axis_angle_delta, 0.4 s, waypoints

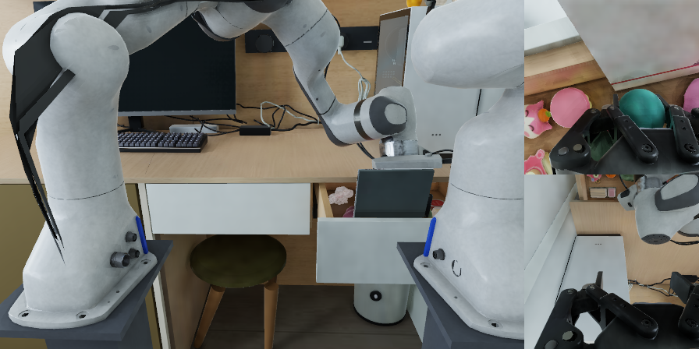R 347 -353 381, 48 1 -88, 0 100 1, 88. L 276 -280 -94, -40 -2 -91, 22 97 -12, 51. Camera -525 -8 348, 94 7 -34, 6 -100 -3

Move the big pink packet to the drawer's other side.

left position: 1.2 3.9 15.1; rotation: -0.31 0.75 -0.58 0.6; gripper: 1.2
